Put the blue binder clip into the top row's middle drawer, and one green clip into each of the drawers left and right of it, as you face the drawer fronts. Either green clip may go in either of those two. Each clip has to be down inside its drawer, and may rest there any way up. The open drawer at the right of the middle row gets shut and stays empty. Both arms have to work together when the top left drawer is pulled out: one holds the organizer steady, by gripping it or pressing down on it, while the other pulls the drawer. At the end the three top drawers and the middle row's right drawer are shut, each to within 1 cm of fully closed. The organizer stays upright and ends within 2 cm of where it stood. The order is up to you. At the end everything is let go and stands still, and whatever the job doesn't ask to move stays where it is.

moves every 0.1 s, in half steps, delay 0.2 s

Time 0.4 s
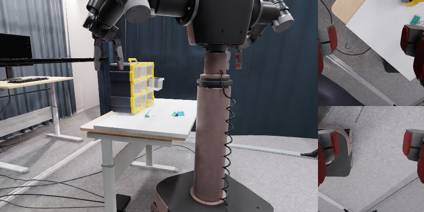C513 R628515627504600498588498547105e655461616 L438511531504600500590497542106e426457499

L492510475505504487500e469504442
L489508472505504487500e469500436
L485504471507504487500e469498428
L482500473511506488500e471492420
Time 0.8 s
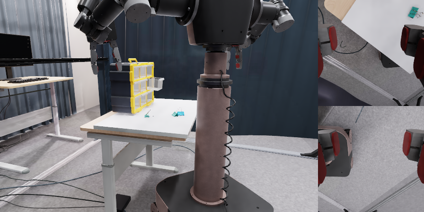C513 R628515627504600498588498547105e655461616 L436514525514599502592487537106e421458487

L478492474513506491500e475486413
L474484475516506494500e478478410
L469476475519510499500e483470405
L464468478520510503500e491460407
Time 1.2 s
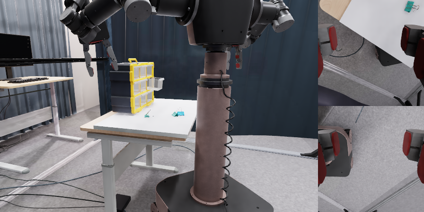C513 R628515627504600498588498547105e655461616 L432513519522597510593476529106e415455470

L461460484521512507500e496450410
L459450489522514512500e504438414
L458440493520518518500e512428421
L461432498519522523500e521418429
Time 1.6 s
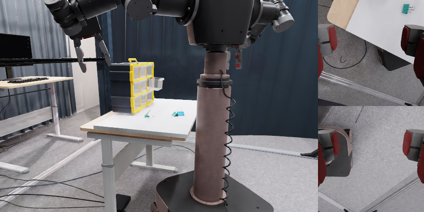C513 R628515627504600498588498547105e655461616 L424504515519596523596477514106e415445451

L466424506518524527500e529414437
L471420515517528531500e536408449
L481418524514534535500e543406462
L494422531511538538500e547404477
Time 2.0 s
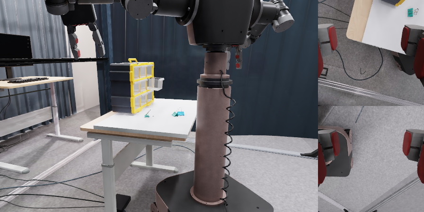C513 R628515627504600498588498547105e655461616 L417489517506594533600497491106e420427438

L508424541506542539500e552406489
L520430549503546538500e557404504
L535444557500548539500e560410518
L548456560496550538500e561418526
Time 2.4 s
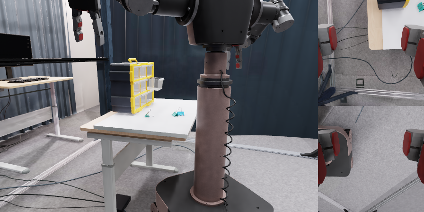C513 R628515627504600498588498547105e655461616 L419473525492592538588525459106e431407435

L560470563493554535500e563424537
L571486562491554533500e561434543
L580502558491552529500e562442549
L587516556487552526500e561450553
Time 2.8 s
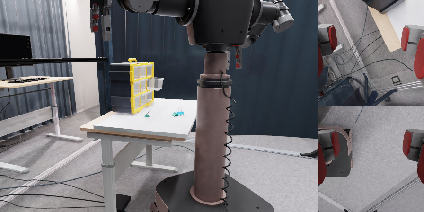C513 R628515627504600498588498547105e655461616 L431466539483590540554543428106e444390442

L587528547486552523500e557458558
L587540537484550521500e554468555
L586546528485544517500e552474553
L581550521486542513500e547482549
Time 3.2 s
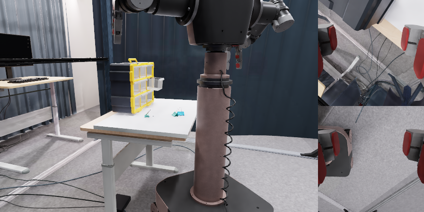C513 R628515627504600498588498547105e655461616 L450472549483591537513539409106e456381453

L575548513487538511500e542486544
L566546507487532509500e537490541
L557542502490528506500e531494533
L546534499493522504500e525496525
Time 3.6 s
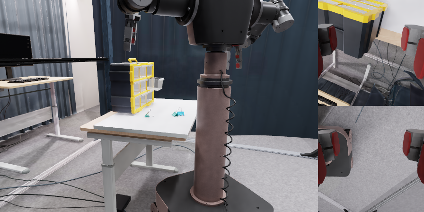C513 R628515627504600498588498547105e655461616 L465483552484594532483529406106e465377462

L533524500495514503500e518498519
L520514501498508501500e510500511
L510504503e505500505
L504500501
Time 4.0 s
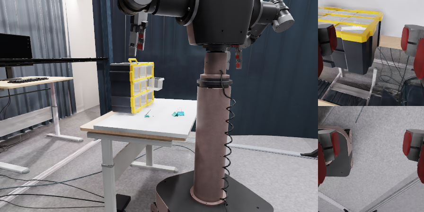C513 R628515627504600498588498547105e655461616 L472488552486594530471525408106e469377467

L504500501
L505498503
L505498503
L503498503
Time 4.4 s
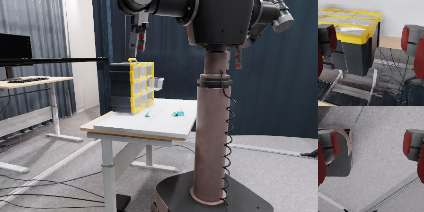C513 R628515627504600498588498547105e655460617 L472489552486595529471524408106e468377468

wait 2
R488500499501500502460 L496504509497500497460
R476498498500498506460 L487506517495500495460
R474498497500496506486e523484506 L484508521497500495460
R474500497500498506490e533478509 L482508520497502497460e463516532
R479500501500500506500 L482508520495502497483e460520535
R475498500502498507500 L486510521495500495487
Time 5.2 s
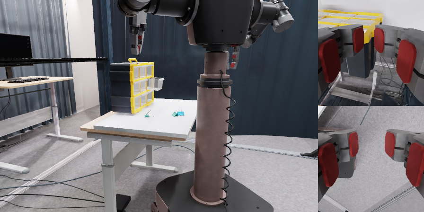C513 R623515626499600498587502548054e657459617 L469490556489596527470523407020e465379473

R474498497502498507500 L484508521495500495500
R476498498500498506500e517484505 L485506517495500495506
R476500498500498506500e519482505 L487508517
R479500501501498504500 L484508521497502497505
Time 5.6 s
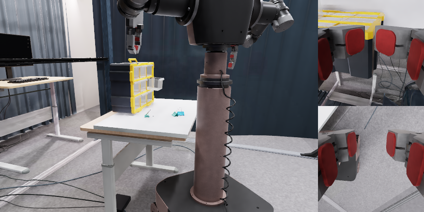C513 R616514625493600499586506550054e658458617 L466492560493597523471520407003e459382480

R474498497500498506500 L482508520495502497506e479522532
R472498497502498507500 L484510521495500495500
R473500499502498507500 L485510519495502495506
R474500497500498506500 L482508520495500495505
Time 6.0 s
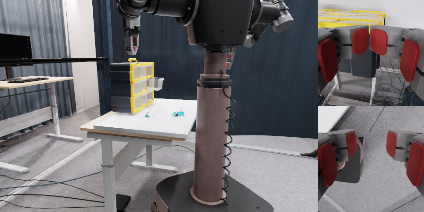C513 R612514625489599501585509551054e660457618 L463493565496598521470518406002e456386486

R474498497500498506500 L484508521495500495506
R478498498500498506500 L487508517
R478500498500498506500 L485510517497500497506
R474500497500498506500 L485510519495502497506
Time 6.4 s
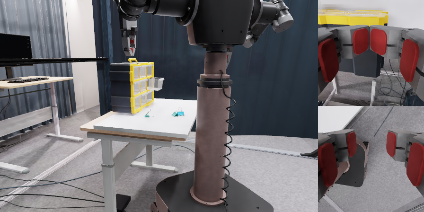C513 R606513625484599501584513552054e658458617 L459495569499598518470517406001e454391493

R472498497500498506500 L485512519495500497505
R472498497500498506500 L485512519497500495505
R480500499501498504500 L488510515497500495505
R480500499503498505500 L491516512
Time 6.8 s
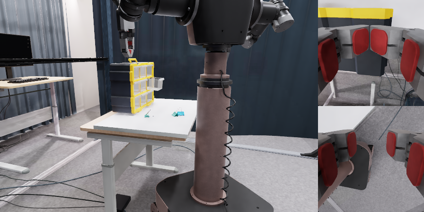C513 R600513625479598501583517553054e657459617 L456497573502599515470515406003e454395499

R474500497502498507500 L493524511498500499505
R482500497e504498501 L495516505498502499506
R484500498499498504500e504498501 L498518501
R477498500500498506500 L498524501
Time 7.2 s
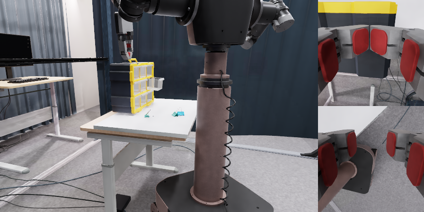C513 R595513624475597502581520555054e656461617 L454500575503599513470513406005e453399503

R482500497 L498518499500500500505
R482500497501498504500 L498508499
R474498497500498506500 L500504500
R474500497500498506500
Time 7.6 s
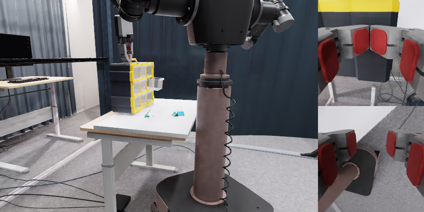C513 R591513624472596502580522556054e656461617 L454504575503599513469514406004e453400503

R474500497502496507500 L498502499
R474498497502498507500 L498502499
R474500497500498506500 L500502500
R474500497500498506500 L500504500
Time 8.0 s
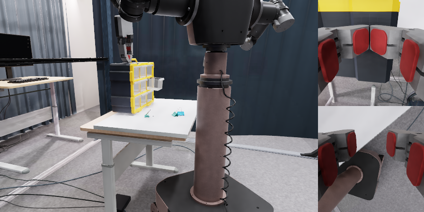C513 R585512624467594503578526558054e655463616 L454504575503599513469513406004e453400503

R478500498500498506500
R476500498500498506500
R474500497500498506500 L501502498
R474498497500498506500 L500504500
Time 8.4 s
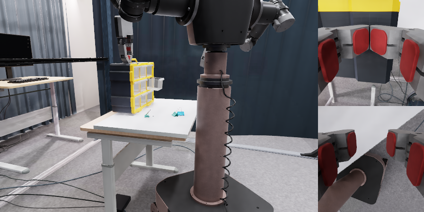C513 R580512623462592503575529559054e654465615 L454504575503599513469513406004e452400503

R474498497500498506500
R472500497500498506500 L500502500
R474500497502498507500 L500504500
R474500497502496507500 L500504500
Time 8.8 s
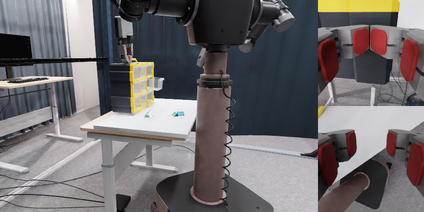C513 R574512623457590502573533560054e652467615 L454505575503599513469513406004e452400503

R476500498
R476500498500498506500 L501502498
R474498497500498508500 L501504498
R476500496500498506500
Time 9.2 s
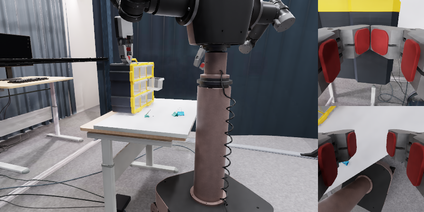C513 R568512622453588503570535562054e651469614 L454505575503599513469514406003e452400503

R474500497500498506500 L500504500
R482500497 L498504499
R482500497501500504500 L498504499
R474498495500500508500 L500506500
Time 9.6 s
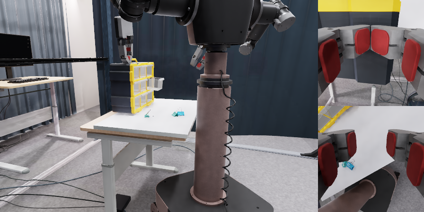C513 R563511622449586502568538563054e650471613 L454505575503599513469514406003e452400503

R474500495500498508500 L501508498
R474500495500498506500 L500508500
R483500495 L500508500
R481500495498500506500 L498506499
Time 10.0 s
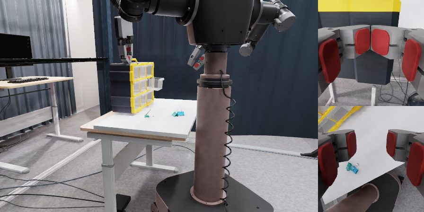C513 R557511621444583502565542564054e650474611 L454505575504599514469514406003e452400503

R474500495497500510500 L498508499
R475502493498500508500 L500506500
R475500493498500508500 L500506500
R475498493498498508500 L498506499
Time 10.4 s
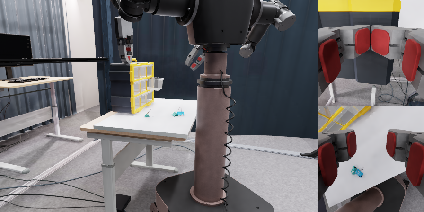C513 R552511620440580501563546563054e649476610 L454505575504599514469514406003e452400503

R475500493498498508500 L498506499
R473500493498500508500 L498508499
R477502494498500506500 L500506500
R477500492498500508500 L500508500
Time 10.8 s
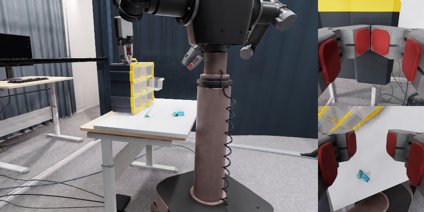C513 R547510619435576500559551563054e649480608 L454505575504599514469514406003e452400503

R477500492497502510500 L498508499
R475500492496502509500 L498506499
R474500489496500509500 L500506500
R476500490496500509500 L500506500
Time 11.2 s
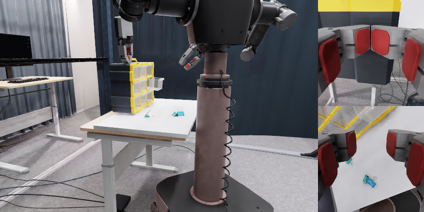C513 R541510617430572499556556561054e648484605 L454505575504599514469514406003e452400503

R475500492496502509500 L498506499
R475500492497502510500 L498506499
R481500493498500506500 L500506500
R482502491497500505500 L500506500
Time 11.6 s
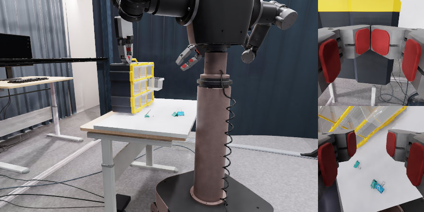C513 R536510616425566498552561559054e648487602 L454505575504599514469514406003e452400503

R478500490494502509500 L498506499
R476500488493502511500 L498506499
R476500488496502509500 L500506500
R476502488494502509500 L498506499
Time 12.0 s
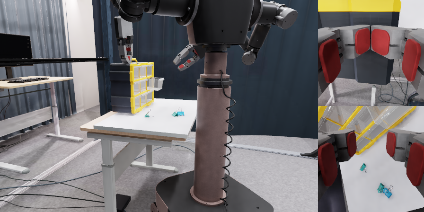C513 R531510613421561496549566557054e647491598 L454505575504599514469514406003e452400503

R474500487493502511500 L498506499
R484502492496502507500 L500508500
R486502490496502507500 L500508500
R478500488494502509500 L498508499
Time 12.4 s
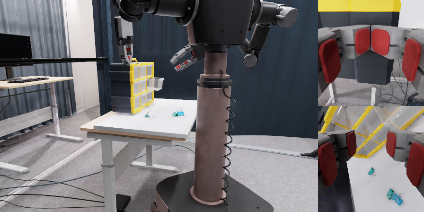C513 R526510611417556495545572553054e647496593 L454505575504599514469514406003e452400503

R476500488491502510500 L498506499
R476500488493502511500 L500508500
R477502486493502511500 L500508500
R478502488494502509500 L498506499
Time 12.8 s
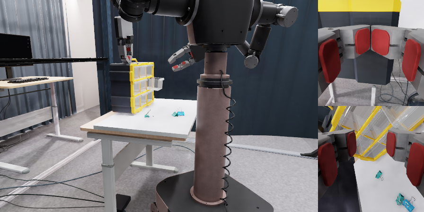C513 R521509609413549494540578549054e647499588 L454505575504599514469514406003e452400503

R481502487494504509500 L498508499
R479500486493504511500 L500506500
R477502484491502510500 L498508499
R477500484491504510500 L498506499
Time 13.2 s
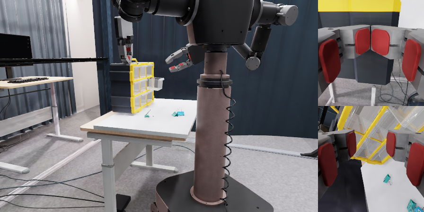C513 R516509606409541494535583544054e647503582 L454505575504599514469514406003e452400503

R477500486493504511500 L500506500
R481502487494502509500 L500506500
R483502487494504509500 L498506499
R479500484493506511500 L498506499
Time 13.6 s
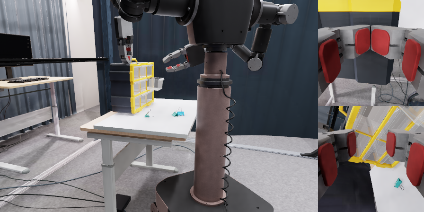C513 R512509603406534494529587539054e646506574 L454505575504599514469514406003e452400503

R478502482491506510500 L498506499
R478502482491504512500 L500508500
R479502484493504513500 L500506500
R480502482491506510500 L498506499
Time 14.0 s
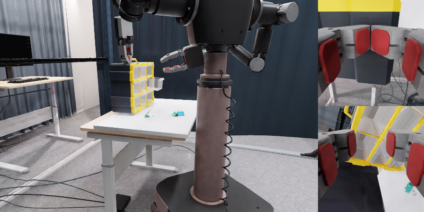C513 R507509600403525496523592533054e645509565 L454505575504599514469514406003e452400503

R480500480491508510500 L498508499
R481500478491508512500 L500508500
R481502478491508512500 L500508500
R487502486494506509500 L498508499
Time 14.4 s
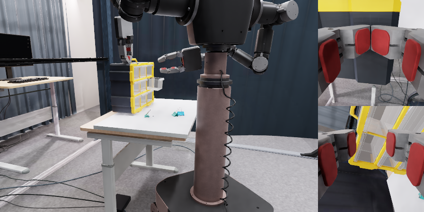C513 R502509596401516500516595526054e645511556 L454505575504599514469514406003e452400503

R488502484492506508500e514504479 L498506499
R483500479491510512500e518504472 L500508500
R481504477491510512500 L500506500
R483504477491508510500 L498506499
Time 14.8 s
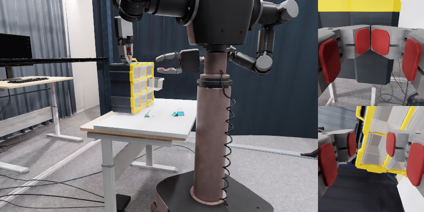C513 R499508593400508506509598520054e646511548 L454505575504599514469514406003e452400503

R485502479491510512500 L498506499
R483500477490510514500e513500481 L500506500
R482504475491510512500e513502491 L500508500
R484506475491508510500 L498506499
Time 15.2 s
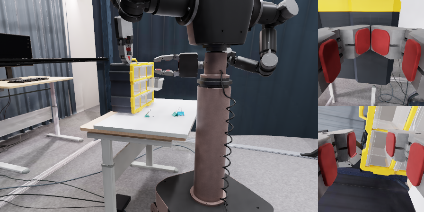C513 R495508589401498513500599512054e647511541 L454505575504599514469514406003e452400503

R483502477491508510500 L498506499
R480500480491508510500 L500506500
R480502482491506510500 L500506500
R481502485494506509500 L498508499
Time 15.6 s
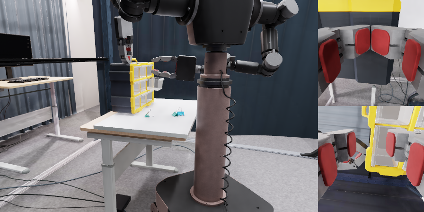C513 R491509584402492520493600506054e647511539 L454505575504599514469514406003e452400503

R487500488497506505500 L498506499
R487502493 L500506500
R484500498499502504500 L500508500
R485500500 L498506499
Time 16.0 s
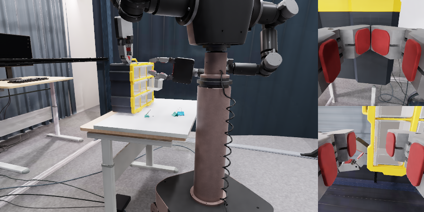C513 R488509582404488525488599502054e645511540 L454505575504599514469514406003e452400503

R486500498e485496496 L498506499
R487500501498500501500e484494492 L500506500
R489500501 L500508500
R492500500 L498506499
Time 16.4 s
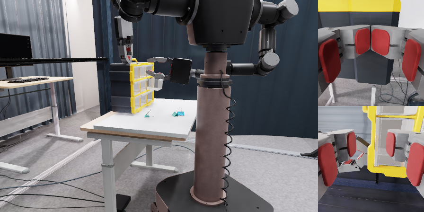C513 R485508582404486525486599502054e642510541 L454505575504599514469514406003e452400503

R492500500 L498506499
R491500502 L500506500
R493500502 L500508500
R493500502 L498508499
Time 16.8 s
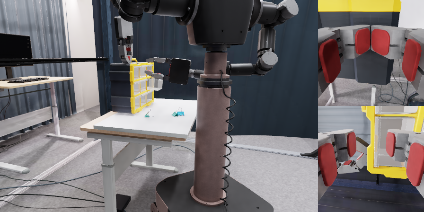C513 R483509582404487525487599502054e640510541 L454505575504599514469514406003e452400503

R493500502 L498506499
R495500503 L500506500
R496498501 L500506500
R496500501 L498506499
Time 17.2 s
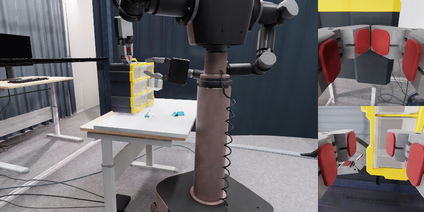C513 R482509582404486525487599502054e638510542 L454505575504599514469514406003e452400503

R495500503 L498508499
R496500501 L498506499
R496500501 L500508500
R496500501 L500506500
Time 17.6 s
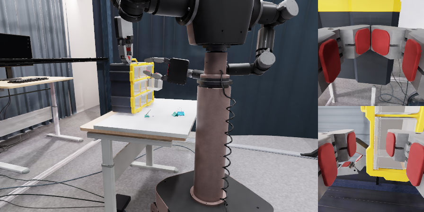C513 R481509582404486525487599502054e637509542 L454505575504599514469514406003e452400503

R496500501 L498506499
R496500501 L498506499
R495500503 L500508500
R495498503 L500508500
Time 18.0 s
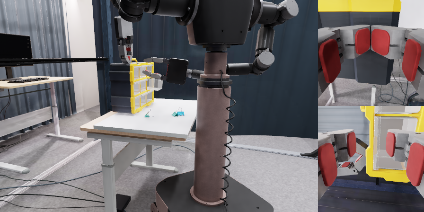C513 R480509583404486525487599502054e636509543 L454505575504599514469514406003e452400503

L498506499
L498506499
L500506500
L500506500
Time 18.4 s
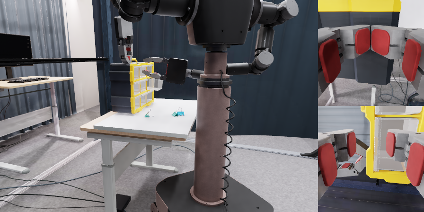C513 R479509583404486525486599502054e635509543 L454505575504599514469514406003e452400503

L498506499
L498506499
L500506500
L498506499
L498508499
L500506500
L500506500
L499506498
L498508499
L500506500
R487500503500502500500 L498504499
R476500504 L498502499
R474498506 L500500500
R474496506 L501498498
R484496504 L498500499
R489498503 L498502499
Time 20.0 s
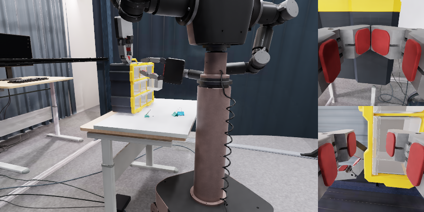C513 R474509584404487526487599502054e631507545 L454505575504599513469514406003e452400503

R484500504
R489498503
R496498501
R498498499
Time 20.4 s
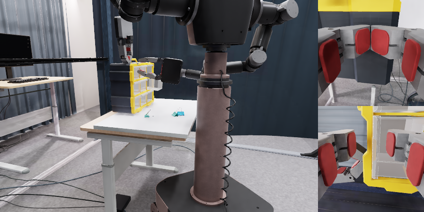C513 R472509585404486526487599502054e628506546 L454505575504599513470514406004e452400503

R498498501
hold
R498498499
R498498501
